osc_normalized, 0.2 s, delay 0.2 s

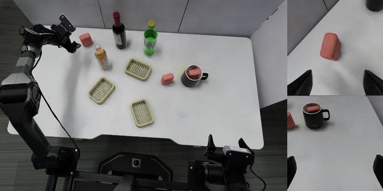R 116 -324 224, 85 -6 -52, -5 -100 3, 99. L 528 326 136, 48 -24 -84, -70 -69 -20, 65. Camera 41 -29 921, 30 1 -95, 8 -100 1

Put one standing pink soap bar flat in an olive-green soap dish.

[0.000, 0.000, 0.000, 0.000, 0.000, 0.000, -1.00, 0.046, 0.007, -0.028, -0.010, -0.003, -0.032, -0.30]
